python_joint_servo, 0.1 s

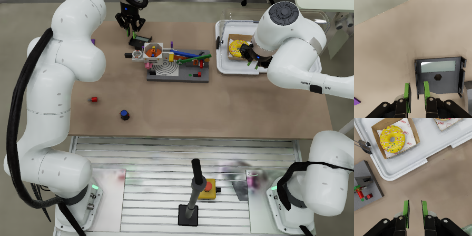R joints -109 40 142 -144 -39 118 85, 403 -242 201, 26 -5 -96, -46 -88 -8, 25. L joints -9 43 -5 -65 3 96 4, 670 253 46, -24 7 -97, -28 -96 0, 26. Camera -208 25 1051, 42 1 -91, 2 -100 0
right.servo_j([-1.898, 0.700, 2.482, -2.509, -0.685, 2.052, 1.481])
right.gripper.move(0.025)
left.servo_j([-0.160, 0.743, -0.082, -1.142, 0.061, 1.681, 0.076])
left.gripper.move(0.026)

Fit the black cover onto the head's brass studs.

left.servo_j([-0.159, 0.735, -0.082, -1.178, 0.060, 1.712, 0.072])
